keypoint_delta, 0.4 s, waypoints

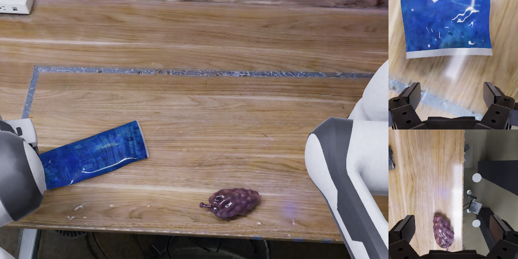R 279 822 342, 0 100 0, -5 0 -100, 85. L -427 1090 449, 0 100 0, 36 0 -93, 72. Camera 1144, 0 89 47, 100 0 0

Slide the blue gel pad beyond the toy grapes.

L500512499502500496498500504
